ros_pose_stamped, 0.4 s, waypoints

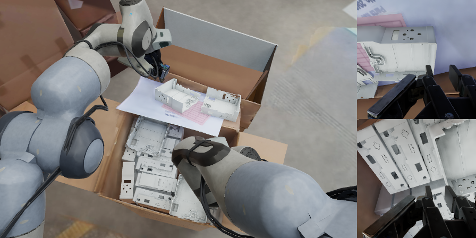R 375 -77 229, 13 30 -94, -88 48 4, 25. L 728 101 280, -11 -18 -98, 50 84 -21, 31. Camera 151 -24 1148, 42 3 -91, 8 -100 0
right_pose: {position: {x: 0.3749, y: -0.0769, z: 0.2291}, orientation: {x: -0.500, y: 0.850, z: 0.099, w: 0.134}}
right_gripper: {position: 0.0250}
left_pose: {position: {x: 0.7283, y: 0.1011, z: 0.2801}, orientation: {x: -0.263, y: -0.959, z: 0.100, w: 0.027}}
left_gripper: {position: 0.0309}

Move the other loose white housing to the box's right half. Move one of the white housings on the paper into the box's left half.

right_pose: {position: {x: 0.4036, y: -0.0351, z: 0.2289}, orientation: {x: -0.341, y: 0.931, z: 0.071, w: 0.109}}
right_gripper: {position: 0.0247}
left_pose: {position: {x: 0.7253, y: 0.1011, z: 0.2812}, orientation: {x: -0.259, y: -0.960, z: 0.100, w: 0.030}}
left_gripper: {position: 0.0312}
